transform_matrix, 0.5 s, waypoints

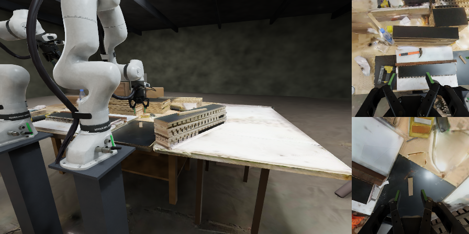R 428 -241 92, 0 -1 -100, 52 -86 1, 64. L 347 332 403, 48 -2 -88, -2 -100 1, 91. Camera -503 -818 355, 91 30 -27, 31 -95 0
right matrix: 0.855 0.518 -0.001 0.428 0.518 -0.855 -0.007 -0.241 -0.005 0.006 -1.000 0.092; gripper: 0.064
left matrix: 0.878 -0.020 0.479 0.347 -0.011 -1.000 -0.023 0.332 0.479 0.015 -0.878 0.403; gripper: 0.091

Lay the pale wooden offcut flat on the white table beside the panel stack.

right matrix: 0.855 0.519 -0.001 0.431 0.519 -0.855 -0.008 -0.240 -0.004 0.006 -1.000 0.044; gripper: 0.056
